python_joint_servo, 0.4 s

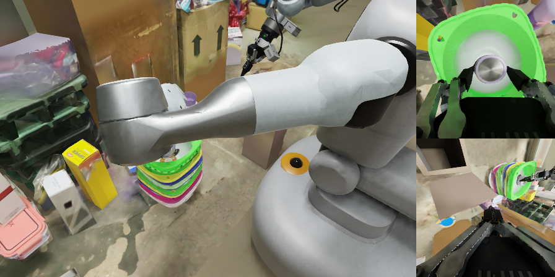R joints 28 23 -79 109 -26 28 -28, 431 -136 383, 19 56 -81, 17 79 59, 0. L joints -32 -36 97 -100 -116 27 -26, 482 230 268, 29 -14 -95, -32 -95 4, 68. Camera -55 651 1053, 42 -51 -74, -77 -64 0
right.servo_j([0.488, 0.403, -1.380, 1.903, -0.452, 0.485, -0.483])
right.gripper.move(0.000)
left.servo_j([-0.556, -0.628, 1.686, -1.751, -2.032, 0.464, -0.461])
left.gripper.move(0.068)

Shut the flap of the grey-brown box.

right.servo_j([0.361, 0.316, -1.385, 1.987, -0.179, 0.222, -0.497])
left.servo_j([-0.696, -0.586, 1.712, -1.857, -2.089, 0.518, -0.489])
left.gripper.move(0.028)
